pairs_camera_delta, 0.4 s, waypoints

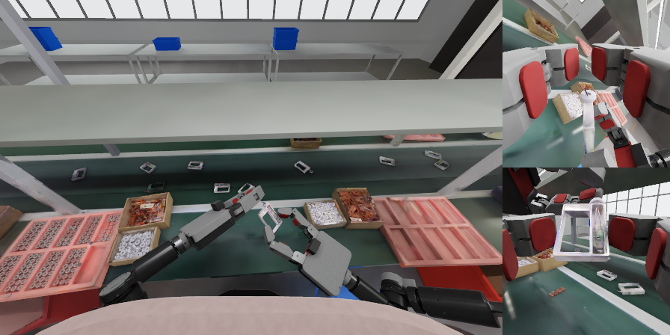R 67 175 579, -78 -56 29, 61 -56 56, 33. L 24 81 583, 72 -40 56, 55 -17 -82, 21. Base. Camera 801, 1 -68 -73

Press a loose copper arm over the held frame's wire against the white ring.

R: position x=+0 y=+0 z=+0 rotation rx=-0.5 ry=+0.5 rz=+0.0 grip=-9 | L: position x=+0 y=+0 z=+0 rotation rx=+0.2 ry=-0.8 rz=+0.2 grip=-1 | base forward=-11 left=-11 turn_left=-2.2
